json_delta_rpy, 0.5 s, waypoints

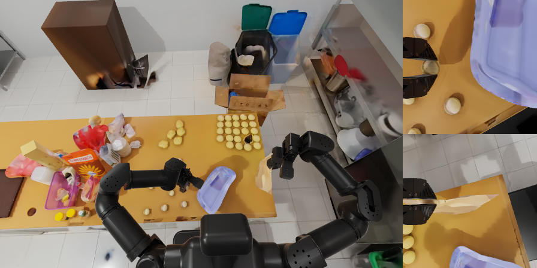R 393 -312 240, 0 0 -100, 27 96 0, 9. L 351 156 46, -2 1 -100, -85 53 2, 26. Camera 53 54 1228, 49 0 -87, -4 -100 -2

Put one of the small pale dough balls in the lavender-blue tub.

{"right": {"position": {"x": -0.1, "y": 0.2, "z": 0.2}, "rotation": {"roll": -0.1, "pitch": 0.2, "yaw": -0.6}, "grip": 0.00}, "left": {"position": {"x": -40.2, "y": -90.8, "z": 55.7}, "rotation": {"roll": -0.4, "pitch": -0.9, "yaw": 0.0}, "grip": 0.19}}
